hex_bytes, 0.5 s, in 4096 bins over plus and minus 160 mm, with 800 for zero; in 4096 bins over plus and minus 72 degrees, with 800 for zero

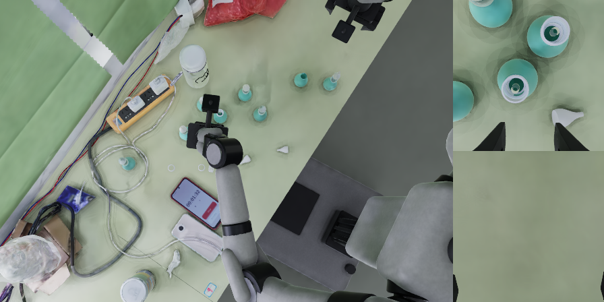R 321 971 470, 0 100 0, -88 0 47, 89. L -45 1056 180, 4 95 32, 99 0 -13, 30. Camera 1157, 0 99 12, 100 0 0

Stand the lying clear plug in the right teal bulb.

800800800800800800026390A5273C8CC8C964BA74
